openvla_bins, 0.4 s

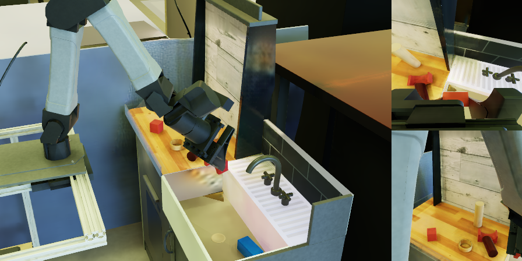R 42 78 1177, 60 40 69, 59 36 -72, 57. Camera 761, 0 -88 -48

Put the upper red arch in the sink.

139 168 134 127 152 147 56
